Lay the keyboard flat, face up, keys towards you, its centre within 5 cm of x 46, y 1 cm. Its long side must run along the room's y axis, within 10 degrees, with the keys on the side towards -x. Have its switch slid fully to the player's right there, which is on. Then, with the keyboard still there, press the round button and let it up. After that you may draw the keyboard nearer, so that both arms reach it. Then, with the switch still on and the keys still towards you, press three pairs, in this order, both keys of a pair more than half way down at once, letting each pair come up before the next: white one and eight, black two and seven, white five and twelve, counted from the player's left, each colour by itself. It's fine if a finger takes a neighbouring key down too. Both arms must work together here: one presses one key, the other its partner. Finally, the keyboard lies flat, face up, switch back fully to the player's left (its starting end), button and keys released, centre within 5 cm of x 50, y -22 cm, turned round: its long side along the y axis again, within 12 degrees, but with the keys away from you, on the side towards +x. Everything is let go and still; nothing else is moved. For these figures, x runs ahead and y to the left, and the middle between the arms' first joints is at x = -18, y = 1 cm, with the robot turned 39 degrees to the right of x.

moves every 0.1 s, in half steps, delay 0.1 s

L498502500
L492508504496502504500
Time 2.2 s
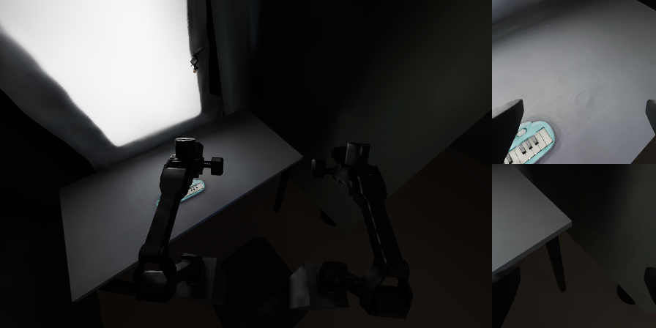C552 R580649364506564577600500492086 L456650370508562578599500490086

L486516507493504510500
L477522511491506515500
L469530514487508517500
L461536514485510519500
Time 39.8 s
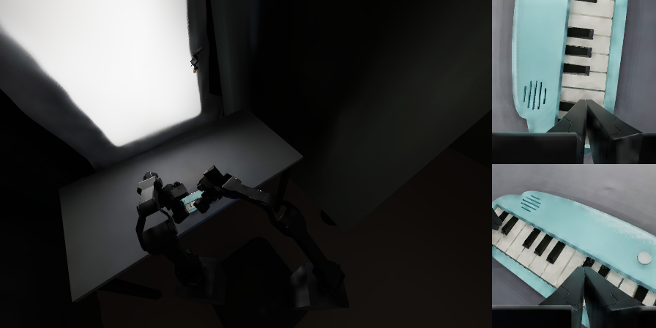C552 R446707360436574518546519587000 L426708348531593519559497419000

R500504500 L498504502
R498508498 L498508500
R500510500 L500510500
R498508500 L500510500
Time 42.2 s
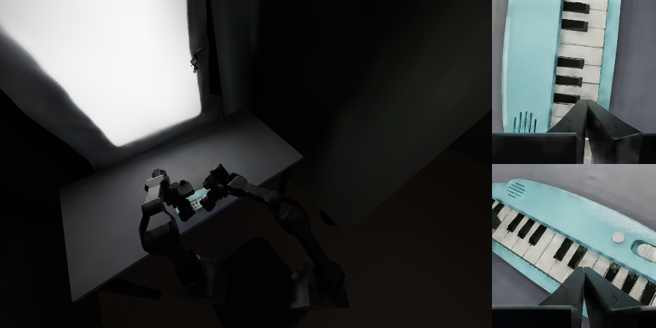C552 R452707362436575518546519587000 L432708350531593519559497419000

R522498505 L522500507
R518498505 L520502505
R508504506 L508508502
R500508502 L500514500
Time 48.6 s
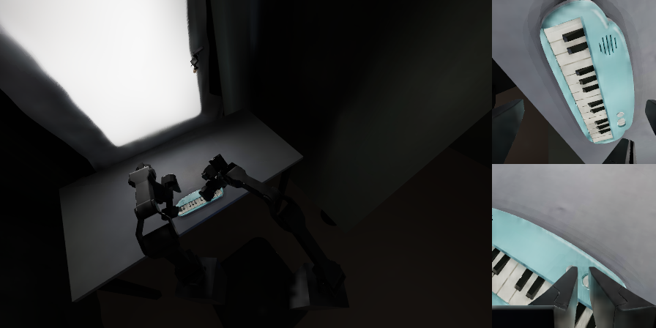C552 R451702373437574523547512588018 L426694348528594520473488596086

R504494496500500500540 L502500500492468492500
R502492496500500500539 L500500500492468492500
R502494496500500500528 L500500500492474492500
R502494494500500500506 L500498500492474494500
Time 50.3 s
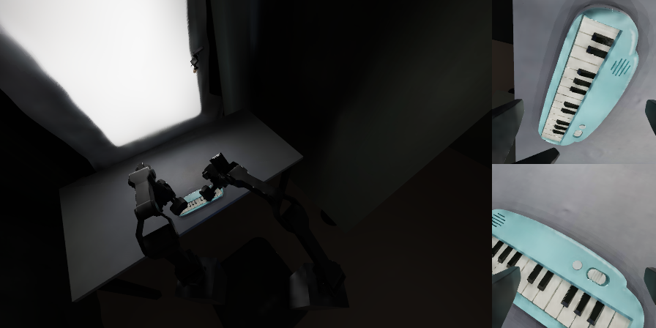C552 R454698373437574524548512587086 L426694348528594519425509566086

R660468642504540502500
R692464646504544502500
R708462633504546502500
R700464607504542502500
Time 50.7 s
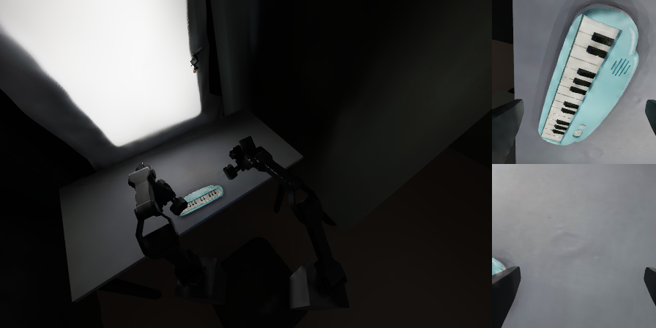C552 R486691399446572542570511571086 L426694348528594520425509566086

R666472575502534502500
R604484540502522502500
R541494514500508500500
R506500502
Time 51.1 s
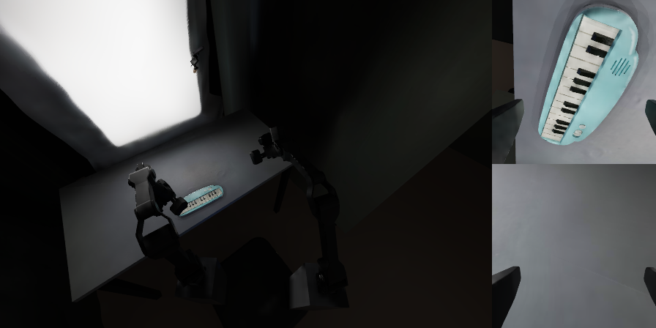C552 R515686413455571554583511555086 L426693348528594520425509566086

hold
hold
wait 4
L502500502496502500500
L509504516488504505500
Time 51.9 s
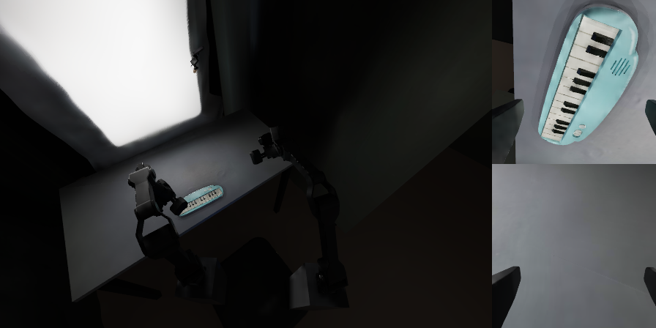C552 R515686412455571554583511555086 L426693349528594519425509566086

L522508531480506507500
L537512546473508514500
L551514555467510520500
L561520561467512528500
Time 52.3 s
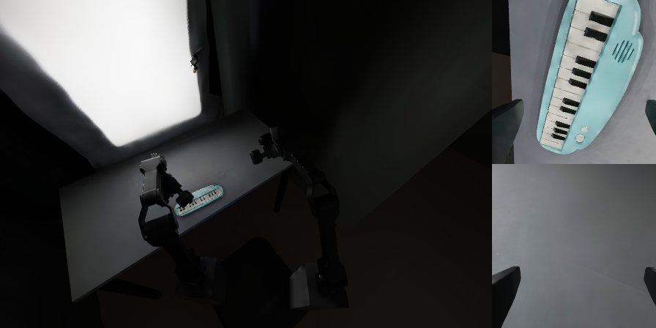C552 R515686412455571554583511555086 L433696357521598501429515569086

L575524560468514534500
L587526559472516538500
L593526555480518541500
L592524543488518539500
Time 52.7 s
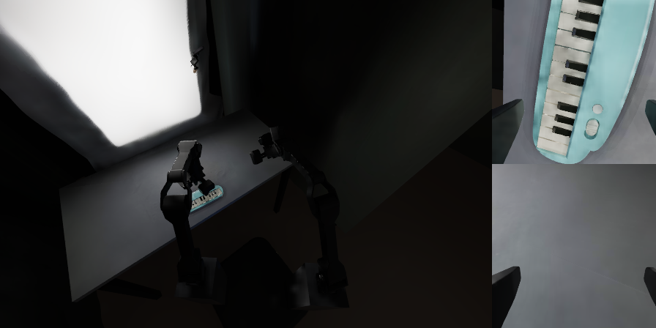C552 R515686412455571554583511555086 L447701368498598482434512574086

L584522531494514534500
L565518520497510526500
L541512512499508516500
L514504505500502508500
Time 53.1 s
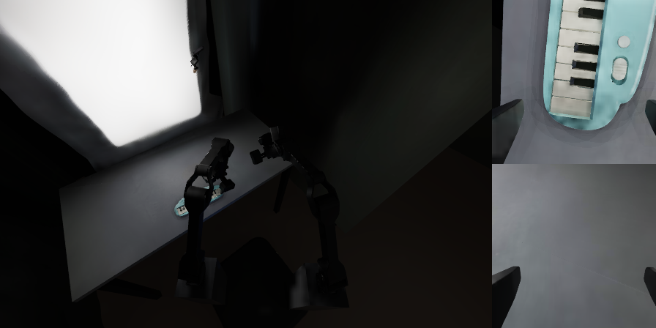C552 R515686412455571554583511555086 L463705373475594479440502580086

hold
hold
hold
hold
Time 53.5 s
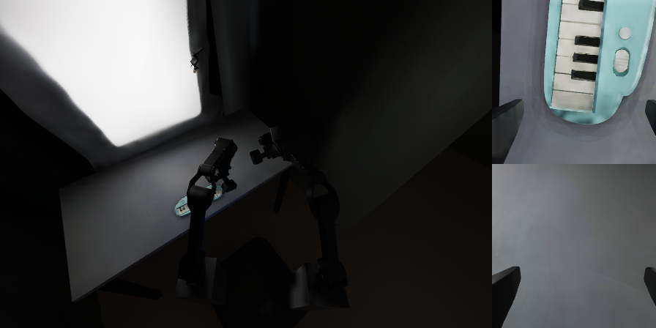C552 R515686412455571554583511555086 L463706373473594479440501580086

hold
L498510502
L498518504
L498514502
L498514502
L498514502498500502500
L498516502
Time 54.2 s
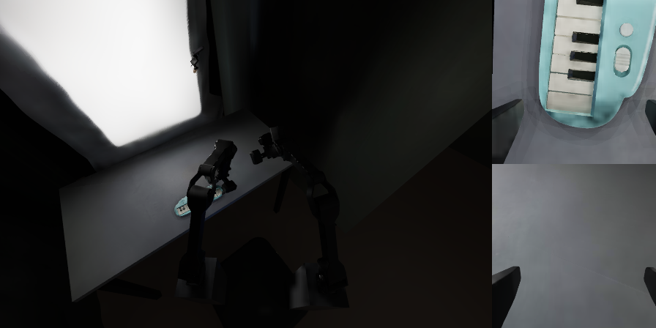C552 R515686412455571554583511555086 L463709374472594479440501580086

L498516502
L498512500
L498512498
L496512498
